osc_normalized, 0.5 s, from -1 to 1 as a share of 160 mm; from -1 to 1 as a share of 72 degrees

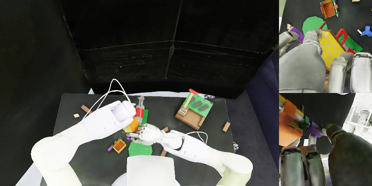R 359 72 273, 11 84 -52, -42 -44 -80, 13, tips -37 -92 191, -34 -110 190, -18 -81 94, 4 -77 91, 19 -89 78. L 442 98 272, -20 37 -91, 89 -31 -32, 66, tips -52 65 198, -52 145 197, -19 77 97, 5 76 97, 19 85 80. Camera 75 38 1285, 47 -2 -88, -2 -100 1

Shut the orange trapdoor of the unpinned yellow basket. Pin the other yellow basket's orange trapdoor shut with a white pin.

[0.036, -0.017, -0.016, 0.000, 0.000, 0.000, 1.00, 0.000, 0.000, 0.000, 0.000, 0.000, 0.000, 0.000, 0.000, 0.000, 0.000, 0.000, 0.000, 0.000, 0.000, 0.000, -0.002, 0.002, 0.000, 0.001, 0.003, 0.000, -0.01, 0.000, 0.000, 0.000, 0.000, 0.000, 0.000, 0.000, 0.000, 0.000, 0.000, 0.000, 0.000, 0.000, 0.000, 0.000]
